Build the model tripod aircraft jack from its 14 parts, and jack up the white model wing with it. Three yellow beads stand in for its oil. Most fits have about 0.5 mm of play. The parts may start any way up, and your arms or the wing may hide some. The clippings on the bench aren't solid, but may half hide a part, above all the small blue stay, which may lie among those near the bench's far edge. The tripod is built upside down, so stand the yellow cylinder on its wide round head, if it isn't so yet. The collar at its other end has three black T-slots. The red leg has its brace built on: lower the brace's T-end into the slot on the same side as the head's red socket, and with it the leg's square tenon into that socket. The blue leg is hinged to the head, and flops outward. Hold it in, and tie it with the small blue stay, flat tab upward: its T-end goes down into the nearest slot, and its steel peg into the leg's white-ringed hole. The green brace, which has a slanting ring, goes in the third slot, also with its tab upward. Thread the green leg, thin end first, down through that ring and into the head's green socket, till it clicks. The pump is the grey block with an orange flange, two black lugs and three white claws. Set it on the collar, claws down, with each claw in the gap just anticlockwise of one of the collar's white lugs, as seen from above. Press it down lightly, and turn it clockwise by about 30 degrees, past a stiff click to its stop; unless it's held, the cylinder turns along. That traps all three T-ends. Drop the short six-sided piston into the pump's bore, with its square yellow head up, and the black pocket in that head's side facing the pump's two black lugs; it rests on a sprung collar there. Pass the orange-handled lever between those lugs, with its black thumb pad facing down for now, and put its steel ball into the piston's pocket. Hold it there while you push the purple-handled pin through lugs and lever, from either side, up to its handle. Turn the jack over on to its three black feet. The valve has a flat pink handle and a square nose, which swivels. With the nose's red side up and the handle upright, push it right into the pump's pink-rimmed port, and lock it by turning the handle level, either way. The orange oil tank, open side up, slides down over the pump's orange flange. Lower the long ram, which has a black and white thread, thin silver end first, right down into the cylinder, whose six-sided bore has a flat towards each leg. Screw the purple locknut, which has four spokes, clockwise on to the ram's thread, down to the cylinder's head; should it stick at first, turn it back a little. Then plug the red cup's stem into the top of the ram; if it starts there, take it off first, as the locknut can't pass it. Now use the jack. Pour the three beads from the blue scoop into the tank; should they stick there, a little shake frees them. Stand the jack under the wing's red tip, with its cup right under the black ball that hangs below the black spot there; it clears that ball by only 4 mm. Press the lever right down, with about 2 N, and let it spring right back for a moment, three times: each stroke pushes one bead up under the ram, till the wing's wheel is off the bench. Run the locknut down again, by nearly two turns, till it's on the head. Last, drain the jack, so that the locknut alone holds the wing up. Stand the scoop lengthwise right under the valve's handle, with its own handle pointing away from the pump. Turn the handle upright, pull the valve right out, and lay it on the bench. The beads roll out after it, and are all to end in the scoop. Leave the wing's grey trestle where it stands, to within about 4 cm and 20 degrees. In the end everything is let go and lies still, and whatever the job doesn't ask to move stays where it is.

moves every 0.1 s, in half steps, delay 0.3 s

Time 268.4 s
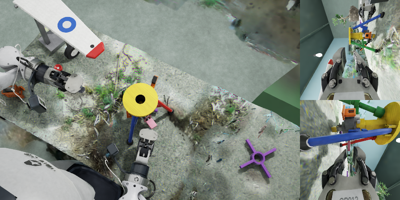C569 R502723309524504597505400503017e530690190 L451697333592499461501600500021e340676302

R496500488
R496500488
R496500488
R496500488
R497500492e509494506
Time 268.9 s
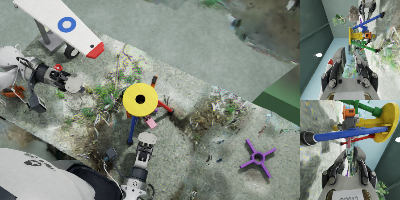C569 R501722306524504597505400503017e530689188 L451697333592499461501600500021e340676302

Re509496509
hold
hold
hold
hold
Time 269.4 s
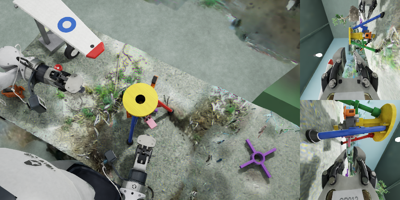C569 R500723304524504597505400503017e532687188 L451697333592499461501600500021e340675302

hold
R508488480500486503500 L474490509496498501525
R514478461500472503500 L447482515492496503525
R529470445497456502500 L409482523478490511516
R536464437495444503500 L386482522463484514500
R548464439492442503500 L373496519457480518500
R547468445490442503500 L374506513453478521500
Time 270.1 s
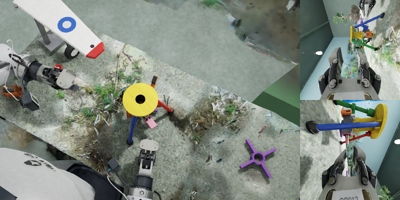C569 R502720299510505599508400504017e539677184 L443694335593498464500600494044e335671301

R546472458486446508500 L379516510451478520500e441388486
R549476465481448508500 L384522506451480520500e457384498
R544482479475450513500 L391532502449480521500
R544488489469456515500 L395536501447478523500
R530496511462470519500 L400540497447480523500
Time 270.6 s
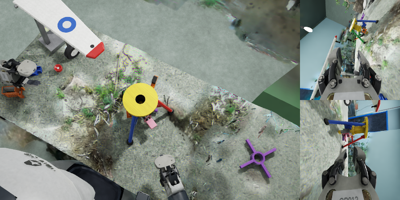C569 R510713285458514590511403520017e551646179 L414692341599499483493588454046e318649296

R519504526457480523500 L404546497449482521500
R498506538455494527500 L404546502446476521500
R488508545454506528500 L407544507451474520500e477518433
R469510539456514531500 L421548507452476519500e485518452
R463508534459522532500 L428552509453474516500
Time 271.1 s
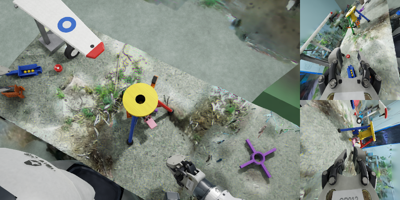C569 R515713284430529565519420557017e551646181 L389701342599513499492556417046e315631296

R451506518461524535500 L442564512453474516500
R443504506465526537500e494512492 L450580506449476519500
R433504489469530539500 L478580501463486514500e507526517
R427498476473532541500 L500572503478492511500e507550500
R424502451476534539500 L508540504491496504500
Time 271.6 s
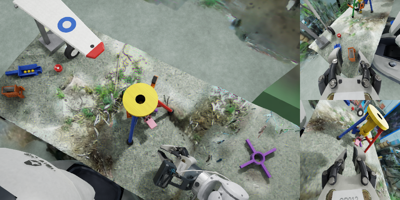C569 R508715293432533565550456575017e551653183 L372715344595531511507514401046e312633288

R421508434478538535500 L505510504
R437526439473530521500
R455536458471520511500
R480520482483510504500
R489504491
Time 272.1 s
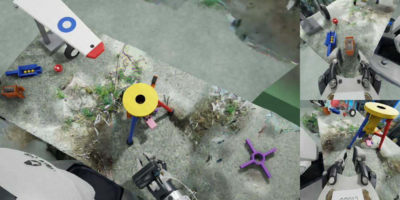C569 R492716285446528579581492558017e551647179 L371726345592538511512501401046e313639290

hold
hold
hold
hold
hold
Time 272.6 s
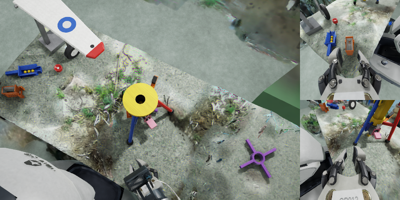C569 R488719281450534580585500553017e551646179 L371726345592538511512500401046e313639290

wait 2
L522508504499500498494
L543518506499500498494
L535512505
L522504504
L517506503
L520506501
L521506502
L513504501502500499460
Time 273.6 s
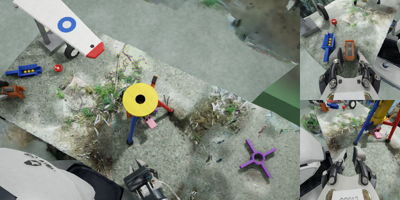C569 R488719281450534580585500553017e551646179 L377729346592538511512500401041e314644289

L506500501502500499460
L502500499500500500473
L500500500500500500474
L501500502500500500474
hold
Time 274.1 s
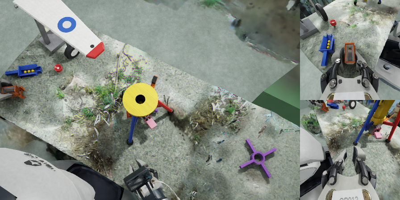C569 R488719281450534580585500553017e551646179 L380730346592537511512500401027e314645289

L500484500
L500470500
L500462500
L500464500
L500478497
L502492499e501482509
hold
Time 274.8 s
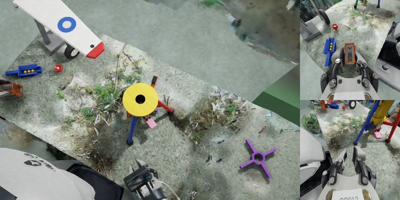C569 R488719281450534580585500553017e551646179 L380724346592537511512500401027e314640290

hold
hold
hold
hold
L524488495
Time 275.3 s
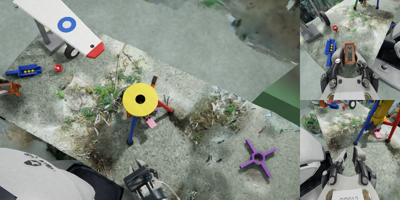C569 R488719281450534580585500553017e551646179 L380723346592537511512500401027e313636292

L549478490
L587468477
L611466473
L624464468e496512483
L624468468500500497490e502516499
L628468470
L629472467
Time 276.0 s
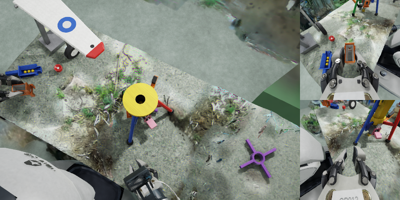C569 R488719281450534580585500553017e551646179 L398718342592538511512500401027e313634291

L628476466
L628476466
L633472469
L632472472501500494490
L632474472
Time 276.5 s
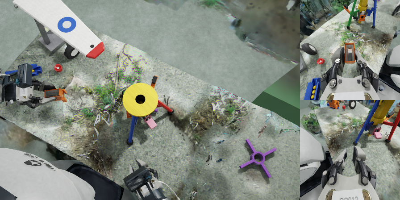C569 R488719281450534580585500553017e551646179 L428713335591539512513500401027e316642294

L633476469
L633480469
L633486469499500496490
L607498475
L583504478
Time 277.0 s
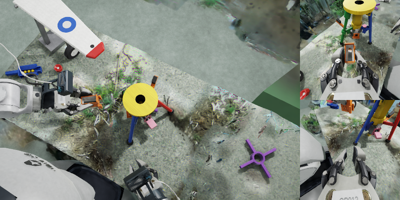C569 R488719281450534580585500553017e551646179 L460709328591538513514500401027e329670292

L542506490
L515502497
L501502502
hold
hold
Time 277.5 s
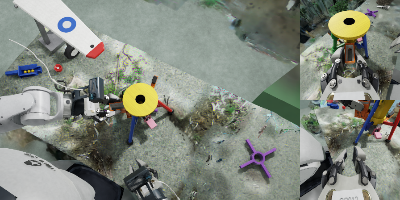C569 R488719281450534580585500553017e551646179 L479708324592537513514500401027e346685293

hold
L502502499
L500506500500504500490
L500508500
L498508501
L499508498
L499508498
L499508498
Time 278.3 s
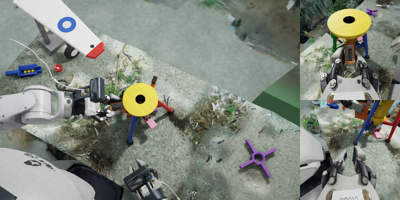C569 R488719281450534580585500553017e551646179 L480710324592537511512500401027e346685293

L499506498
L500506497
L500508497
L499512498
L499514498
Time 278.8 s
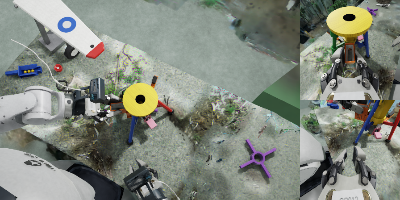C569 R488719281450534580585500553017e551646179 L480711324592537511512500401027e346685293

L499514498
L499516498
L499516498
L499516498
L499514498
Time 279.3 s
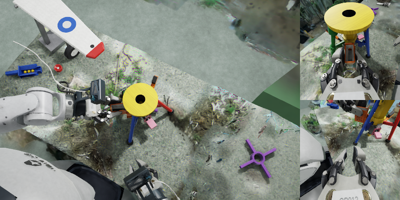C569 R488719281450534580585500553017e551646179 L480713324592537511512500401027e346685293

L499516498
L499510498
L499506498
hold
hold
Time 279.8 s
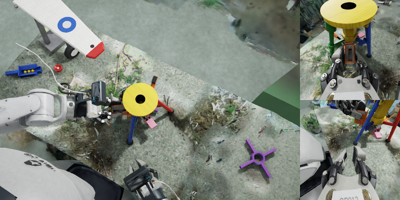C569 R488719281450534580585500553017e551646179 L480716324592537511512500401027e347686292

hold
hold
L499502498498500501514
L499502498498500501512
L500500500500500500510
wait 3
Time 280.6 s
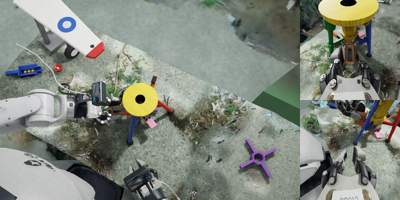C569 R488719281450534580585500553017e551646179 L479717324592537511512499401037e346685292

hold
L486494498
L473488497
L470488499
L483492500
L484494499
L484494499
L484494502
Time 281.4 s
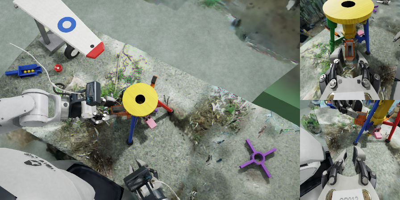C569 R488719281450534580585500553017e551646179 L475715323592537511512500401038e343683291

L487494499
L487494499
L487494499
L487494502
L491498501
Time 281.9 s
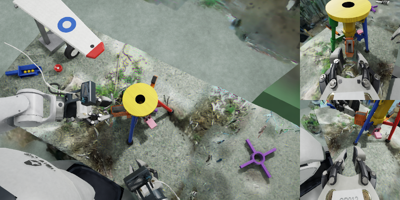C569 R488719281450534580585500553017e551646179 L472714323592537511512500401038e340681291

L496500501
hold
hold
hold
R526496489498504501524 L485482496500502500500
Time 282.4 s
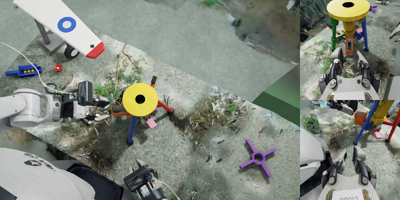C569 R488719281450534580585500553017e551645179 L470713323592537511512499401038e337680290

R553492477496510501524 L470466492
R590498461490520497516 L452444485502510499500
R611500453486528498500 L439432477500516497500
R622506448484530499500 L434424473502522496500
R623506449486530498500 L435426467503526498500
R625508451486530498500 L461456469503524498500
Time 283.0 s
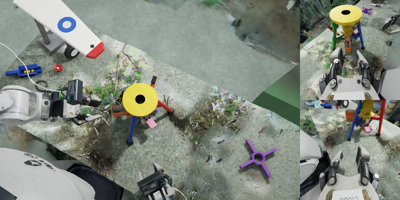C569 R501717276459537583590503543040e551633179 L463705320593536506507499400038e331673291

R624506454486530498500e490440517 L485486469502520499500
R627508454486530498500e491450519 L497500482500510500500
R624510454486528498500
R625510455486528498500
R628508456487528499500
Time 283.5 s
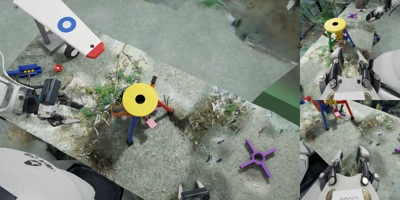C569 R533718265483547587599506516040e549615181 L454693312594533489488500401038e321656295

R629508457487530499500
R628510456486530498500
R626510457486530498500
R629510457486530498500
R630510462488528496500
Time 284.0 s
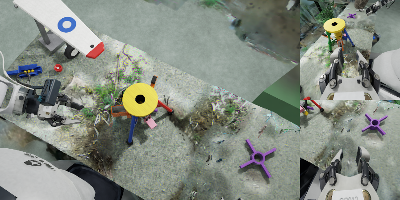C569 R564721254505557582599507489040e547609183 L454693312594533488487500401038e321656295

R628512463489530498500
R627514464487530499500
R625516465487530499500
R605516475490524497500
R582518484493516497500
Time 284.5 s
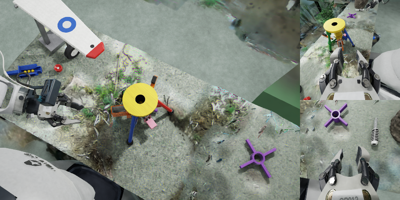C569 R596724243527567569592503461040e548611183 L454693312593533488487500401038e321656295

R541512493497508500500
R514502500
hold
hold
R507516517500500500495
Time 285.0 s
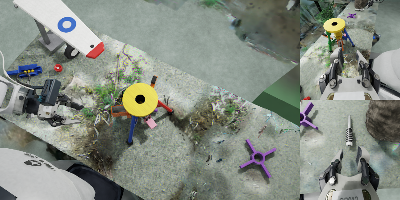C569 R615728238538571560585500447040e550619182 L454693312593533488487500401038e321656295

R514532530498500501495
R512528528
R514516520
R512512514
R509514513
R505508507502500499464
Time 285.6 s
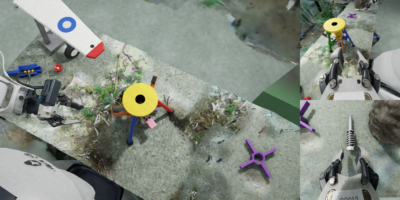C569 R617733242537571559585500447036e551625181 L454693312593533488487500401038e321656295

R502502503502500499464
R502500499500500500475
R502500499500500500475
R500500500500498500475
R500484500
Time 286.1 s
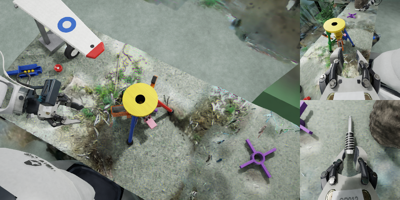C569 R619735244537571560585500447026e552628181 L454693312593533488487500401038e321656295

R500470500
R501460502
R498460501
R500476500
R500492500
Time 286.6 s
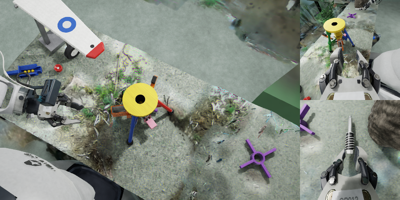C569 R619731244537571560585500448026e551626181 L454693312593533488487500401038e321656295

hold
hold
R485476513
R471454525
R469424554499482488490
R472410574497464478490
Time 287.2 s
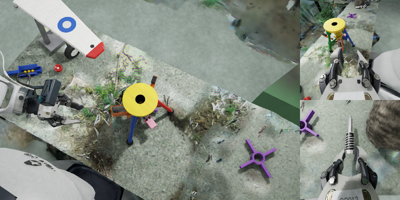C569 R618727244537571560585500448026e551620182 L454693312593533488487500401038e321656295

R478404589499452471490
R480410590500448468490
R474420585500448468490
R470424582501448467490
R462428578501450467490
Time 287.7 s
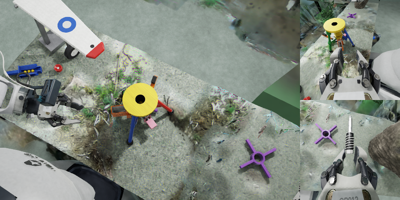C569 R612708260531567568595485472026e548609184 L454693312593533488487500401038e321656295

R458432576501450467490
R451436572501448467490
R448440569502448469490
R443442565504448468490
R441446562503450466490
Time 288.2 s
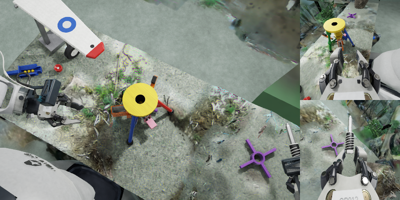C569 R602690279515560579589456516026e546604187 L454693312593533488487500401038e321656295

R436450558503450466490
R432452556504448468490e501494512
R430456550506448467490e501496509
R429456548506450467490
R422462543506450467490
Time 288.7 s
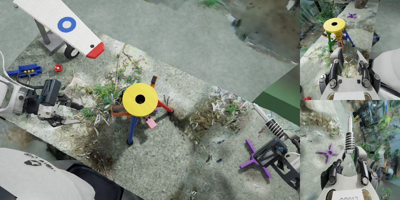C569 R587676294494557582555434550026e545600191 L454693312593533488487500401038e321656295

R420466540506448467490
R419472535506448467490
R420474532507450465490
R418478526507450465490
R417480525507450465490
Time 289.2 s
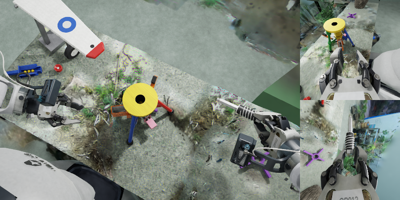C569 R568667304475558577506421561026e544596196 L454693312593533488487500401038e321656295

R417484522507450465490e492486520
R418486519509450464490e491486519
R420486518511450463490
R420488518511452463490
R421492517511452463490
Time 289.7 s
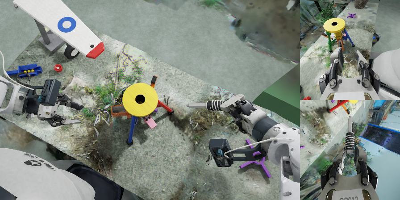C569 R548662310462564567455424547026e542591202 L454693312593533488487500401038e321656295

R423494516512452462490
R423496516514454461490
R423496516515454462490
R423498516515454462490e478480518
R424498517517456461490
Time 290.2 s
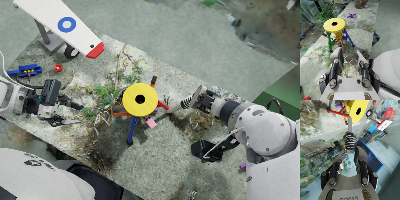C569 R529660314459572556418444512026e537585207 L454693312593533488487500401038e321656295

R420500518519458462490
R421502520521458461490
R419508521524458461490
R417512525525460460490
R424526524514476478490
